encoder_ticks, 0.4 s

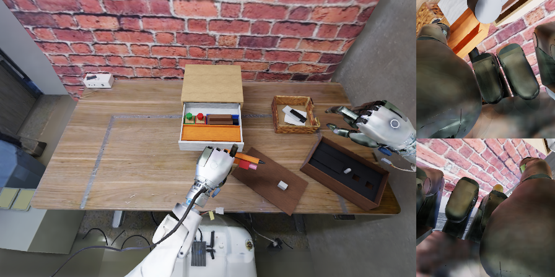R joints -70 -64 26 -86 -52 59 -42, 491 -332 385, 44 73 -52, -38 -38 -84, 34, tips 41 -139 241, 42 -183 241, 32 -140 150, 53 -143 143, 67 -149 120. L joints 68 26 44 -136 97 22 -16, 438 -68 245, 58 -40 -71, 73 -12 67, 31, tips -7 146 238, -7 189 237, 4 149 142, 22 154 133, 41 162 118. Camera 148 3 833, 52 0 -85, 1 -100 0
1255,1319,2346,1065,1461,2722,1570,34,41,-139,241,42,-183,241,32,-140,150,53,-143,143,67,-149,120,2826,2340,2550,498,3154,2301,1863,31,-7,146,238,-7,189,237,4,149,142,22,154,133,41,162,118

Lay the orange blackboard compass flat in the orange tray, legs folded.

1255,1319,2346,1065,1461,2722,1570,33,41,-138,241,42,-183,241,32,-140,150,53,-143,143,67,-149,120,2645,2403,2425,529,2803,2125,1796,0,-7,146,238,-7,189,237,4,149,142,22,154,133,41,162,118
